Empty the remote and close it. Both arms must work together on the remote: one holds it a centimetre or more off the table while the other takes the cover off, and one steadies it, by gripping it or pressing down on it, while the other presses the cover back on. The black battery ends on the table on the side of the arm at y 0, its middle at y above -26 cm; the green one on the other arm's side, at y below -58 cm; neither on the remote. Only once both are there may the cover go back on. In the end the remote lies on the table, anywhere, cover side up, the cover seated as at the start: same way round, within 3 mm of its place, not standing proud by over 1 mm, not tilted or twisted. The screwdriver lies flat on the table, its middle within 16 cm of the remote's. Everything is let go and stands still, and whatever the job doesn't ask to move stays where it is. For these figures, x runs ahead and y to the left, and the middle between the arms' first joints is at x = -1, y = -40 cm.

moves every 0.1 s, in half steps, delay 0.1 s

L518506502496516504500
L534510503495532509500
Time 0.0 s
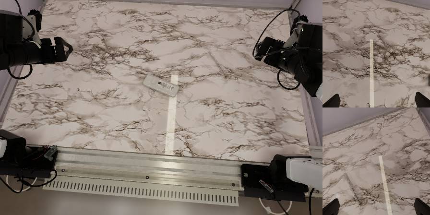C565 R589637361501563578594526478095 L421637363526571565596474490094

L551514505493546513500
L561506507495554512500
L567490510499560510500
L569486510503562506500
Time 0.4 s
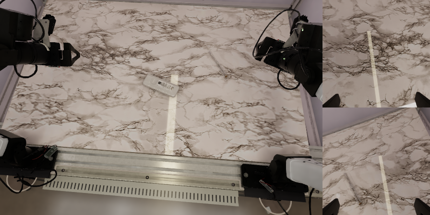C565 R589637361501563578594526478095 L425643363531577555595479476094

L569490508503564506500
L569494504502566504500
L570494502502566502500
L570492500504568500500
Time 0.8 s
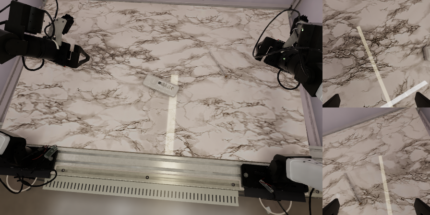C565 R589637361501563578594526478095 L434646364543581541584481449094

L572492498504568496500
L572492496503568494500
L572494496505568491500
L570494494507568487500
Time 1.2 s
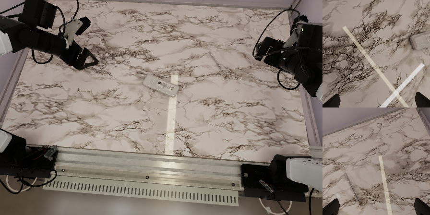C565 R589637361501563578594526478095 L442648365551582528569480430094

L570494492507568485500
L567492490507566483500
L569492490508566479500
L569492488508566475500
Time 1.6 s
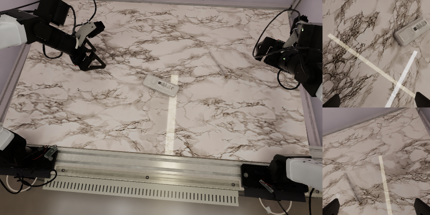C565 R589637361501563578594526478095 L451652365560579510543478413094

L567494486507564471500
L565492486507564469500
L565492484509562465500
L565490484511562463500
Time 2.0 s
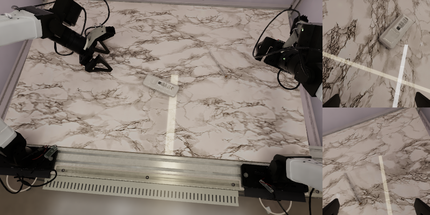C565 R589637361501563578594526478095 L458655364568573494517477404094

L563490482510560459500
L561488484510558455500
L559488485510554453500
L557488485510552451500
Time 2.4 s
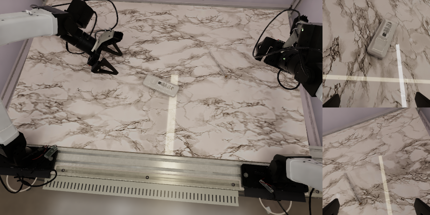C565 R589637361501563578594526478095 L466659364574564479489481403094

L557488483509548447500
L555486485509546443500
L555494485507538447500
L553498489506530453500
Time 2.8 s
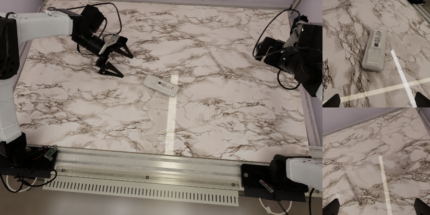C565 R589637361501563578594526478095 L472663363579551466467489406094

L547496490505522461500
L544492496505514469500
L538488503504510476500
L535486505502506480500
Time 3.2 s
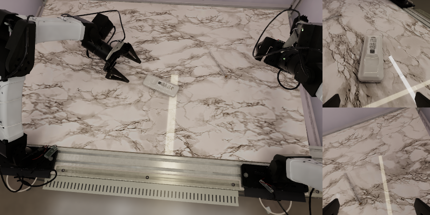C565 R589637361501563578594526478095 L477667361581544460458494409094

L531490505501504484500
L526492504499502486500
L524490502497502486500
L522494500495502488500
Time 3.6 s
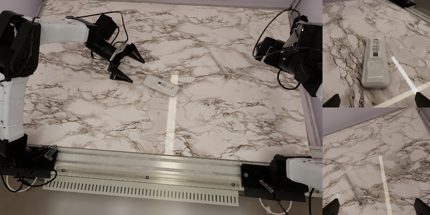C565 R589637361501563578594526478095 L481668362581543461457498410094

L522498498493502491500
L518496496491502491500
L514492497491502491500
L510486497491502491500
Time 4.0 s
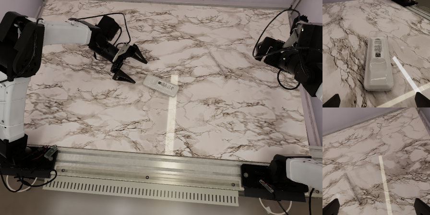C565 R589637361501563578594526478095 L482670362582542461457499410094

L508484497491502491500
L508484497491502491500
L508484497491502491500
L506484499493502493500
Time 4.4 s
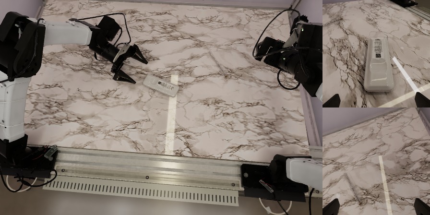C565 R589637361501563578594526478095 L482670362582541460457498410094

L506486499495502494500
L504488500
L500494498
hold
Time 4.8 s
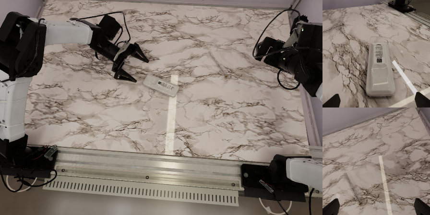C565 R589637361501563578594526478095 L484668362583537459456498410094

hold
hold
hold
hold
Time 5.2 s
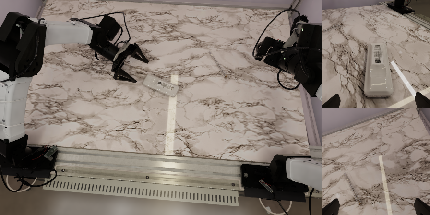C565 R589637361501563578594526478095 L483668362583537458456496410094

hold
L514516495
L525528488
L525528488
L524536482500500502481
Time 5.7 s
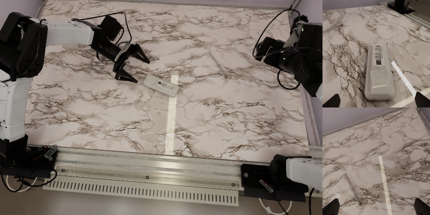C565 R589637361501563578594526478095 L486669361583537458455498411094

L517540484500498502481
L515540487500496504487
L511538491
L509532493
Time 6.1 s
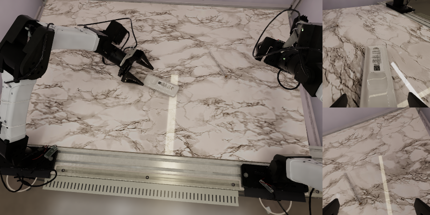C565 R589637361501563578594526478095 L489672358583536457455497411076

L510532495
L507532493
L507534493501496506500
L505536491501496506500
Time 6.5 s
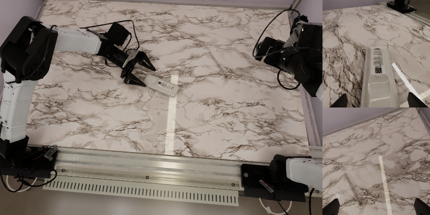C565 R589637361501563578594526478095 L491673358583535457455498411076

L505534493501496506500
L501530494501496506500
L498526498503496506500
L496524498503496506500
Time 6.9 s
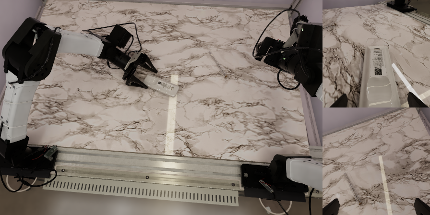C565 R589637361501563578594526478095 L493675357583535457454498411076

L494522499503496506500
L494524499501496508500
L494520499501496506500
L498512500
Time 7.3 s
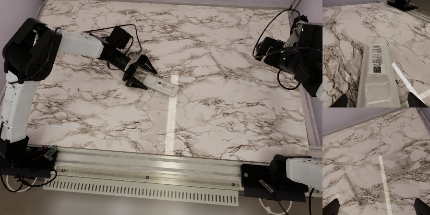C565 R589637361501563578594526478095 L492676357583536457455497411076

L498506500
L498506500
L498504498
L498504498
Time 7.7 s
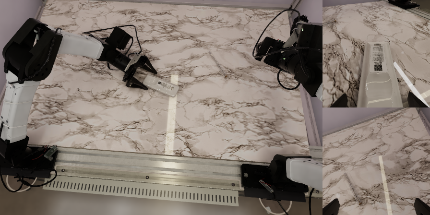C565 R589637361501563578594526478095 L492677357583536458456499410076

L498504498
L498504498
L498504498
L498504498
L498508498
L498510498
L498510498498500504460
L498510498498500504460
L498510496496500504460
L498508496496500504460
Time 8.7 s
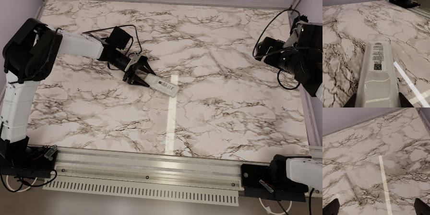C565 R589637361501563578594526478095 L492677357583537459456499410051

L498508496496500502460
L498508496496500502460
L498508496
L496510496
L496510496
L498510496
L498510496
L498508496
L498510496
L496510496
L496510496
L496510496
R470504501496492498486 L498494496
R440508499494486499486 L497478494
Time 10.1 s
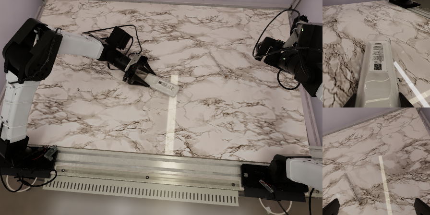C565 R589637361501563578594526479091 L492677357583537459456499410051

R414512500490480497491 L497462494
R438506502494486497500 L498462496
R446500501494490497500 L499454488500494502490
R444492501496490496500 L502448480502488498490
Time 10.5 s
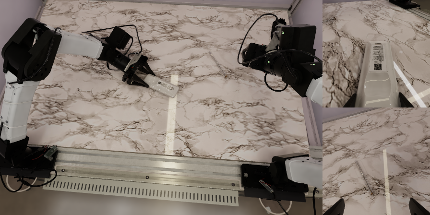C565 R576641359491567573597524490082 L492677356583538458457494410051

R426492499495486494500 L508442475506482495490
R440492501498490496500 L515442489509486493490
R446496497495492494500 L524444496515480489490
R445496493495492494500 L526444494517476486490
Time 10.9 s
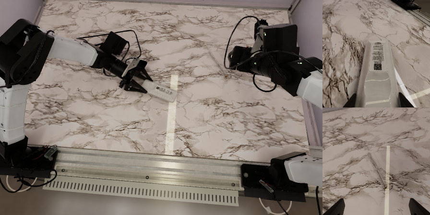C565 R564642358485570570598522499082 L490676350583541463465488407051

R429496488495488492500 L522446480519470484490
R443494493497490494500 L526444494519476484490
R447496489497492494500 L528444497519474484490
R446496485497492492500 L528444501518470482490
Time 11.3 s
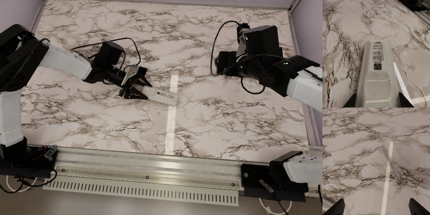C565 R553643355481573566598519508082 L491676343586543473476489404051

R430496478497488492500 L521444490519466484490
R444494485497490494500 L520442500519472484490
R452494484499492494500 L522442498519472484490
R452496480499492492500 L522442498518470482490
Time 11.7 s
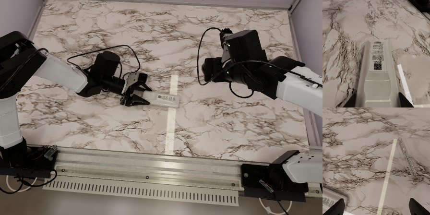C565 R543644350477575562597517517082 L491676338588545486489491401051

R435496472499488490500 L517442488518464482490
R446494479499490492500 L518442498517472484490
R452496476499492492500 L518442496517472484490
R453496472501492490500 L518442496516468482490
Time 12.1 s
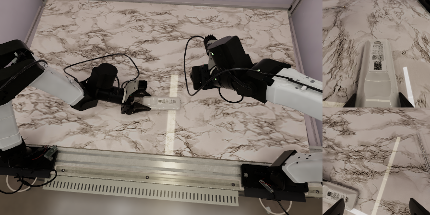C565 R533646345474577558596513526082 L492676333589546499503493400051

R440498463501488490500 L513442489518464482490
R451496472501490492500 L516442497516472482490
R457498474501492492500 L516440499516470482490
R457500470501492490500 L514440497515468483490
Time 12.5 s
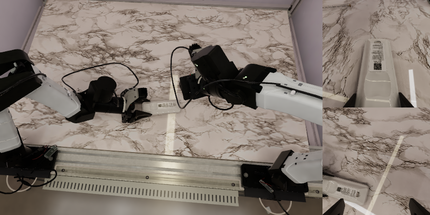C565 R524647338471579554593510535082 L491676327588547511515495401051

R442504459503488490500 L511440489516462482490
R438512459503490492500 L510438475516456480490
R447518473503498494500 L507438471514450481490
R471510493504506498500 L507438489514458479490
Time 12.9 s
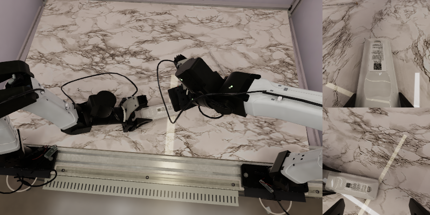C565 R515651329470582550589506544082 L490676320584548527531499405051

R472506503506510501500 L509438511512468479490
R472500506508510503500 L511438531510478479490
R466502507509510505500 L513438535510484479490
R471498509509508505500 L518438524510492479490
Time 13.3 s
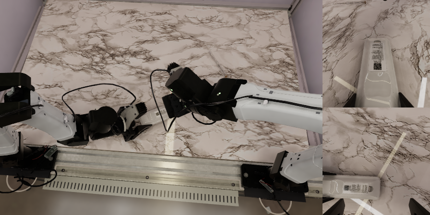C565 R512655327473583549590504543082 L489676318580547537542501409051

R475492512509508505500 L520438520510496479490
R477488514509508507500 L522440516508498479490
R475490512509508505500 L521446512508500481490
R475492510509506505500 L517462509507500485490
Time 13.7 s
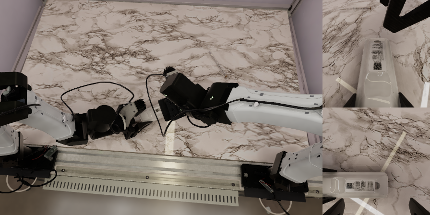C565 R510657326473583549590504543082 L490671320581542540544501410047

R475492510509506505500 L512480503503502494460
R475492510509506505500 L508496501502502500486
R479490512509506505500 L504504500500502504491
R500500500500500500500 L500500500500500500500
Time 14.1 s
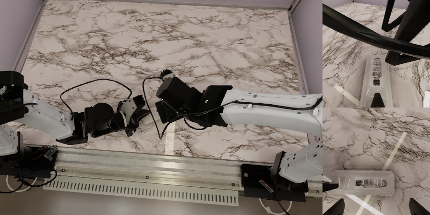C565 R508659325473583549590504543082 L492667321584536541544500410000

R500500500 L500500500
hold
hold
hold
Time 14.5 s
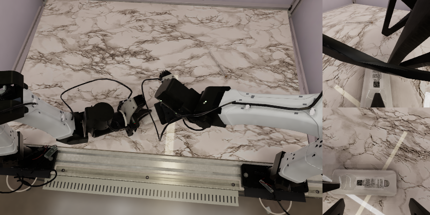C565 R508659325473583549590504543082 L492667321584536541544500410000

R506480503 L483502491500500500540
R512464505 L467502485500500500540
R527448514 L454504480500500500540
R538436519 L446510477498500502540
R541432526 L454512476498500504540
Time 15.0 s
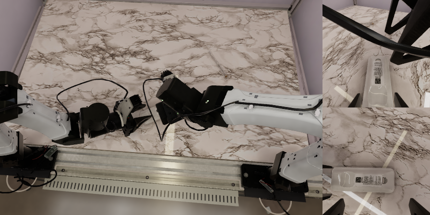C565 R510656325473583548590505543082 L488666320584535542545500411057

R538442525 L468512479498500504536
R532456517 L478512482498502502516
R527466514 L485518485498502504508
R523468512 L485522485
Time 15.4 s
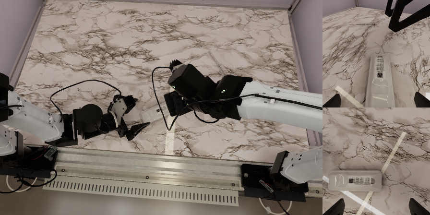C565 R515651328473583549591505542082 L486664320584534543545500411092

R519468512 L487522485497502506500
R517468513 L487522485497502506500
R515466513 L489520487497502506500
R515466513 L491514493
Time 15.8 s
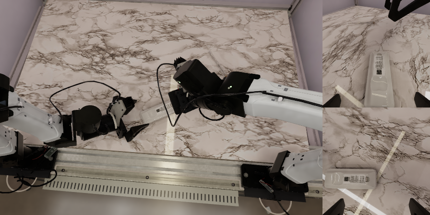C565 R518649329473583548590504542082 L485666318584535542545501410092

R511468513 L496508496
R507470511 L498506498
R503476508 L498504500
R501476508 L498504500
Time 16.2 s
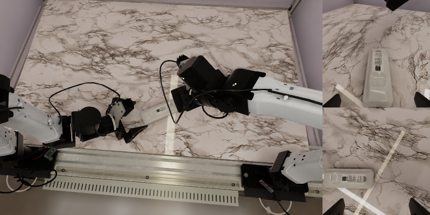C565 R520648330473583548590504543082 L484666318584536542544501410092

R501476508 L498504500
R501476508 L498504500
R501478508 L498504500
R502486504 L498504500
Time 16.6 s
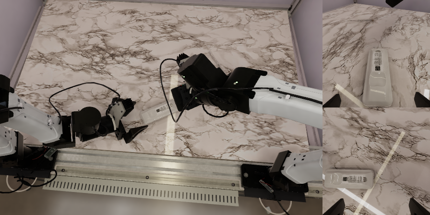C565 R520646330473583549590505543082 L484666318584536542544500410092

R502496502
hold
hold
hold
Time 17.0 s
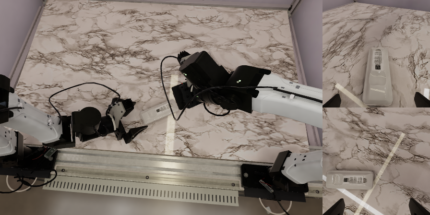C565 R520645331472582549590505543082 L484667318583537541544500410092

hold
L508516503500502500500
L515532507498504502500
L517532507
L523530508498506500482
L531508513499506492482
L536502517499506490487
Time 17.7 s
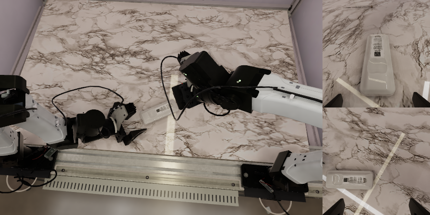C565 R520645331472582549590505543082 L483675318581543540544501410076

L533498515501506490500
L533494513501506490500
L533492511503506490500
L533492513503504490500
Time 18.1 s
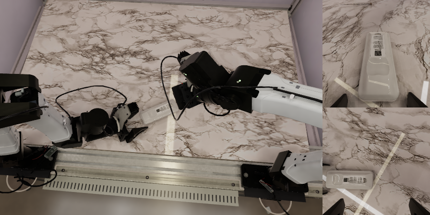C565 R520645331472582549590505543082 L485677319582543538543500410075

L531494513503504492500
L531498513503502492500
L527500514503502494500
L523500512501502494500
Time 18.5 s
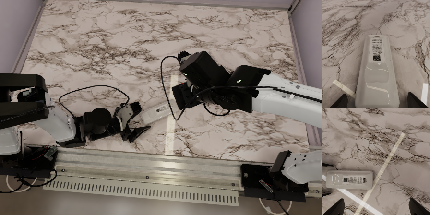C565 R520645331472583549590505543082 L488677320583541538542499409075

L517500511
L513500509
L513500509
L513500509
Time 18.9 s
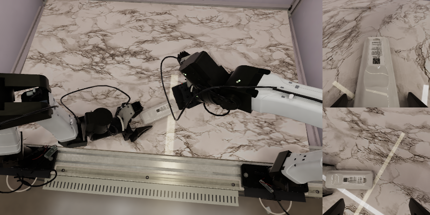C565 R520645331472583549590505543082 L488677320583540539542499409075

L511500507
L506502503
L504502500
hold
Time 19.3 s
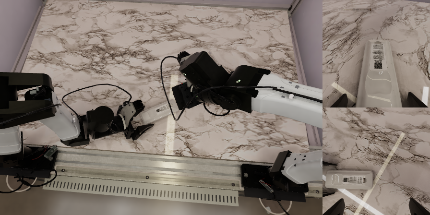C565 R520645331472583549590505543082 L490677321584539538542498409075

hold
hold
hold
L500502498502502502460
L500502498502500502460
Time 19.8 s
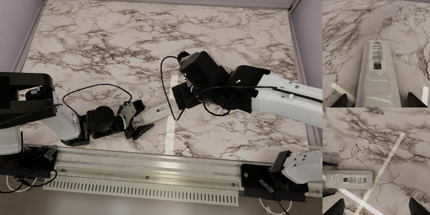C565 R520645331472583549590505543082 L490677321584539538542498409061

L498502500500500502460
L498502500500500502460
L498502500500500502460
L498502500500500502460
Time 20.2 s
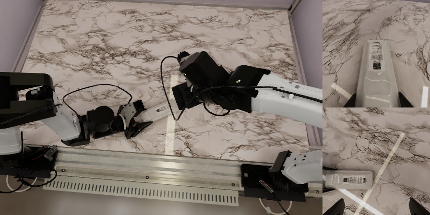C565 R520645331472583549590505543082 L490677321584539538541499409051

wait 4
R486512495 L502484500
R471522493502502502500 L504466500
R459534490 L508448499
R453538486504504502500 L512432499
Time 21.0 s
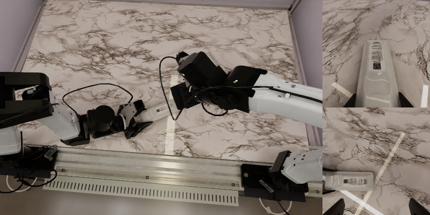C565 R517648331472583549590505543082 L490677321583542537541499409051

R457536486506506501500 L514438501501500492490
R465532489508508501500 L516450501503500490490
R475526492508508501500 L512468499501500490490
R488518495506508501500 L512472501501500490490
